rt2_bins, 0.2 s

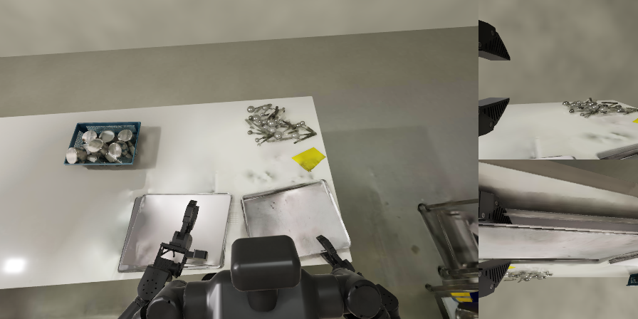R 200 -288 42, 87 39 -31, 32 4 95, 44. L 346 218 197, 95 -29 -8, -8 2 -100, 50. Camera 6 39 1219, 46 -1 -89, -7 -100 -2

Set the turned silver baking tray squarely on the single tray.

0 128 128 124 124 149 129 149 128 128 128 128 128 128 136
